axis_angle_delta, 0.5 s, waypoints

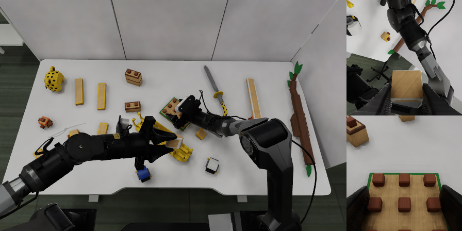R 428 -16 33, 54 67 -50, 78 -63 1, 77. L 194 3 300, 25 -86 -45, 61 -22 76, 31. Camera 4 -2 856, 43 -1 -90, 2 -100 2

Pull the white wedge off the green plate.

right position: 0.1 -0.1 -0.2; rotation: -0.34 0.62 -0.71 0.7; gripper: 8.9
left position: 0.0 0.0 0.0; rotation: 0.82 -0.41 -0.39 0.1; gripper: 0.0
